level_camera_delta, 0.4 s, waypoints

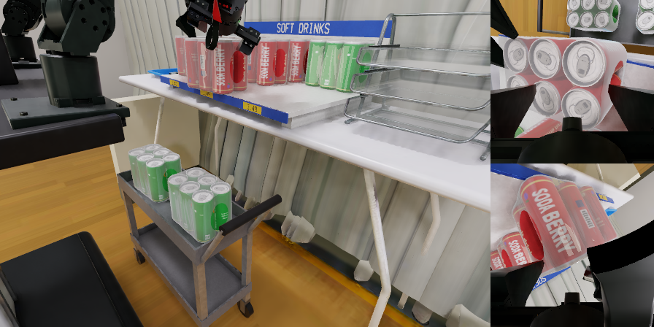R -59 21 748, -16 39 91, -90 -43 3, 86. L -123 8 858, 27 85 -45, -66 50 56, 86. Camera 205, 1 45 89, 100 -2 0

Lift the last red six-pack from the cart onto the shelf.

R476496514501500503500 L501498511512507489500
